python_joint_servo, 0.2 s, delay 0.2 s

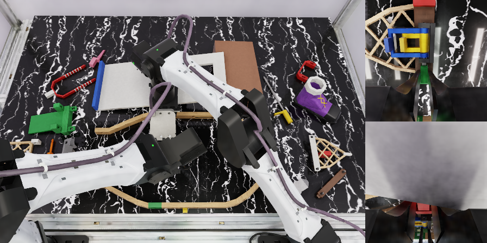R joints 41 152 141 -78 -1 40, 345 32 16, 0 1 -100, 1 -100 -1, 20. L joints -61 103 62 -34 -26 -59, 213 30 30, 51 2 -86, 3 -100 0, 10. Camera -10 -11 724, 45 -1 -89, 0 -100 1
right.servo_j([0.716, 2.647, 2.456, -1.367, -0.015, 0.702])
right.gripper.move(0.020)
left.servo_j([-1.067, 1.791, 1.076, -0.599, -0.459, -1.028])
left.gripper.move(0.010)

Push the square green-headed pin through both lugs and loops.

right.servo_j([0.732, 2.654, 2.451, -1.427, -0.041, 0.706])
right.gripper.move(0.016)
left.servo_j([-1.044, 1.790, 1.089, -0.548, -0.500, -0.995])
left.gripper.move(0.007)
